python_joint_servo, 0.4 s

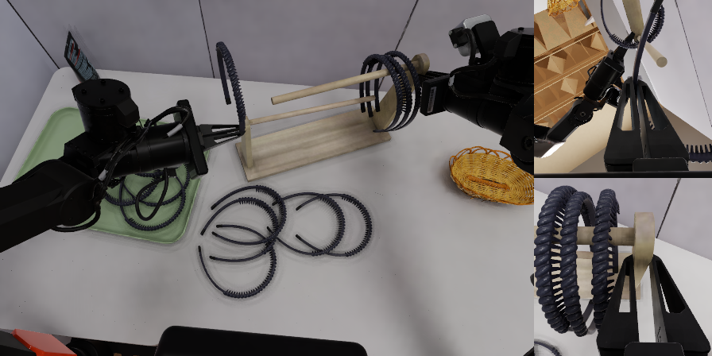R joints 8 109 -95 15 15 -8, 501 -218 215, 78 36 -51, 42 -91 0, 12. L joints -25 94 -58 -19 -34 -143, 356 73 221, 49 -83 -26, 84 36 40, 2. Camera 67 -3 657, 44 5 -89, 11 -99 0
right.servo_j([0.135, 1.909, -1.654, 0.257, 0.254, -0.140])
right.gripper.move(0.012)
left.servo_j([-0.431, 1.640, -1.014, -0.338, -0.595, -2.494])
left.gripper.move(0.002)

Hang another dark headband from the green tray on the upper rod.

right.gripper.move(0.000)
left.servo_j([-0.547, 1.811, -1.032, -0.513, -0.489, -2.531])
left.gripper.move(0.000)
